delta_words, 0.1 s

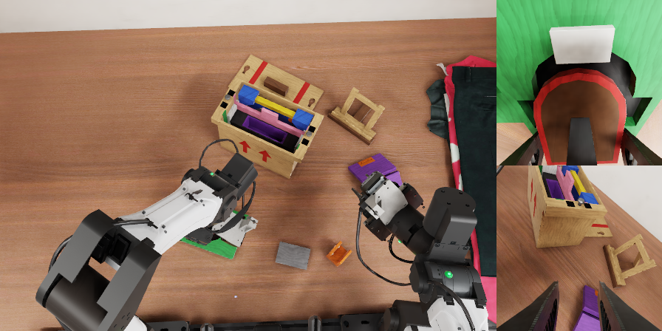R 215 742 241, -45 47 76, 69 -36 63, 32. L -112 866 212, -30 95 13, -34 2 -94, 60. Camera 896, 0 93 36, 100 0 0

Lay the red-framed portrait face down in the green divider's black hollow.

R tipaway 0 open 1 L right 13 up 1 away 3 tipright 1 close 3
